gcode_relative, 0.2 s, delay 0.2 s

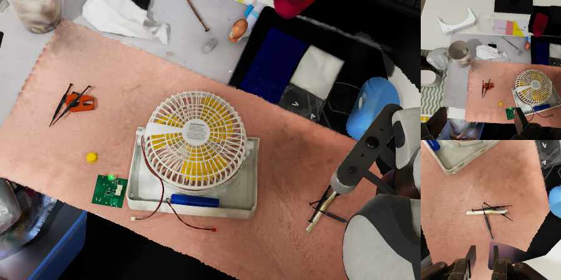R 395 -136 106, 4 8 -100, 94 -34 1, 26. L 346 351 394, 45 -2 -89, 0 -100 2, 88. Camera 153 48 867, 34 8 -94, 32 -95 4

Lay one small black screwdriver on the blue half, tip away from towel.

T1 G91 G1 X1.0 Y3.1 Z-10.5 A-0.6 B0.3 C2.1 S26.2
